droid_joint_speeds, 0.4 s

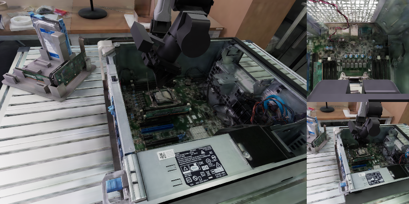R joints 21 106 78 -58 24 78, 332 94 77, 20 -36 -91, -85 -53 2, 0. Camera 723 143 398, -69 -11 -71, -27 96 11

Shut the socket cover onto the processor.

[-0.04, 0.04, -0.10, 0.17, 0.00, -0.05, 1.00]
